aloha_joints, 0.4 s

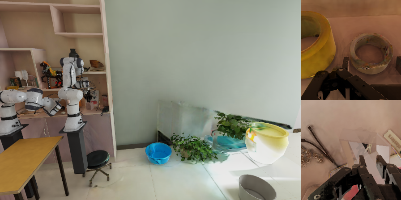R joints -20 7 19 -139 -8 148 25, 503 -315 114, 5 -2 -100, 38 93 -1, 25. L joints 63 -86 -121 -128 -150 165 -131, 508 61 15, 80 0 -60, 0 -100 0, 76. Camera -1484 -930 711, 95 -12 -29, -12 -99 0
[1.107, -1.493, -2.113, -2.229, -2.618, 2.876, -2.287, 0.86, -0.347, 0.123, 0.327, -2.428, -0.137, 2.590, 0.444, 0.29]

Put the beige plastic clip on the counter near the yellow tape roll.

[1.082, -1.462, -2.112, -2.268, -2.603, 2.876, -2.271, 0.87, -0.347, 0.123, 0.327, -2.428, -0.137, 2.590, 0.444, 0.28]
